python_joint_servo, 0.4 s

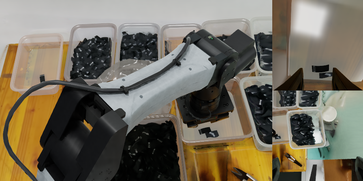R joints -12 77 98 -84 -7 -12, 276 -303 299, 46 3 -89, 3 -100 -1, 98. L joints -46 136 119 -70 0 -61, 330 -75 39, 3 -4 -100, 26 -96 4, 39. Camera -3 -1 703, 52 10 -85, 6 -100 -8
right.servo_j([-0.212, 1.350, 1.712, -1.470, -0.125, -0.213])
right.gripper.move(0.098)
left.servo_j([-0.798, 2.377, 2.071, -1.217, 0.000, -1.066])
left.gripper.move(0.039)

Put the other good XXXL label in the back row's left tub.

left.servo_j([-0.817, 2.364, 2.083, -1.240, 0.010, -1.098])
